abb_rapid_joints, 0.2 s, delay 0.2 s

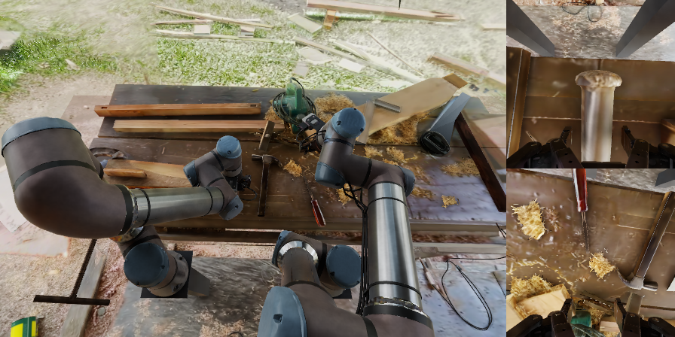R joints 72 -119 133 -124 -82 -21, 395 -239 228, 37 4 -93, -9 100 0, 56. L joints 36 -87 136 -138 -90 -53, 332 58 28, 0 0 -100, 0 100 0, 67. Camera -109 -12 970, 50 -1 -87, 0 -100 1
T_ROB_R: MoveAbsJ [71.7,-118.8,132.9,-123.8,-81.5,-21.4], vmax, fine, tool0;
T_ROB_R: g_MoveTo 56.0;
T_ROB_L: MoveAbsJ [36.0,-86.7,135.5,-138.4,-90.3,-53.5], vmax, fine, tool0;
T_ROB_L: g_MoveTo 66.7;

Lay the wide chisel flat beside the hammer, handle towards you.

T_ROB_R: g_MoveTo 56.5;
T_ROB_L: MoveAbsJ [36.0,-89.4,134.2,-134.1,-90.3,-53.5], vmax, fine, tool0;
T_ROB_L: g_MoveTo 66.6;
